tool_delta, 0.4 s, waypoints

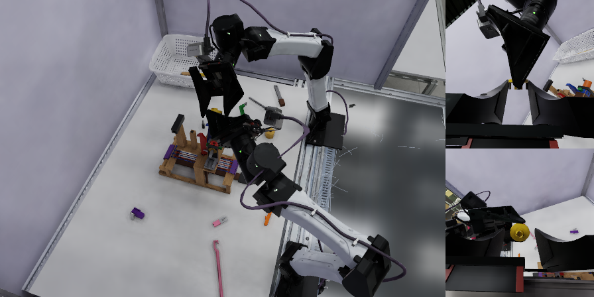R -25 627 554, -31 8 -95, -87 38 32, 63. L -21 633 543, -36 -26 90, 49 77 42, 39. Camera 1074, -1 82 57, 100 1 0

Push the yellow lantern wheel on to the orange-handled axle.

R500500485500500500501 L500501500500500499461
